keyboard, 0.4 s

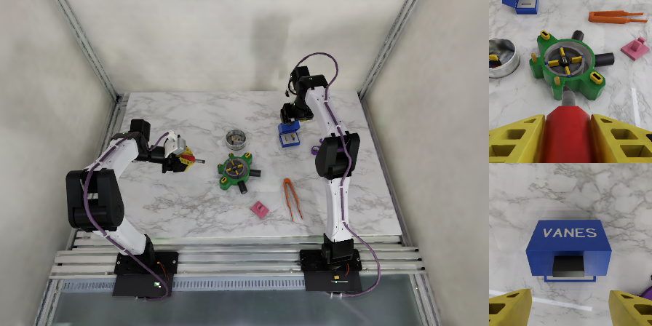R 202 817 676, -4 97 23, 98 0 21, 55. L -179 794 481, 87 48 13, 15 -1 -99, 30. Camera 943, 1 86 51, 100 -1 0

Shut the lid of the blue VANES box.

R> a2 f14 w9 j1 x1 L> x30
